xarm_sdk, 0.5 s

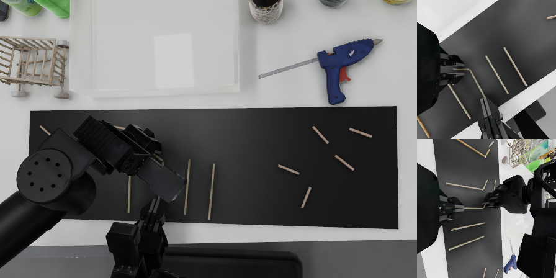R 351 37 21, 70 -8 -70, -12 -99 0, 3. L 462 48 16, -4 -5 -100, -80 60 0, 18. Camera 444 -207 862, 5 16 -99, -1 -99 -16
right.set_servo_cartesian([351.1, 36.5, 21.1, -179.9, -45.2, -6.8])
right.set_gripper_position(25)
left.set_servo_cartesian([462.5, 48.1, 16.3, 179.7, -4.0, -126.5])
left.set_gripper_position(142)

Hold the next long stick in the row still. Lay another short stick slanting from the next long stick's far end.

right.set_servo_cartesian([351.1, 36.3, 21.2, -180.0, -45.1, -6.8])
right.set_gripper_position(13)
left.set_servo_cartesian([461.9, 45.9, 17.4, 179.9, -4.0, -126.7])
left.set_gripper_position(165)
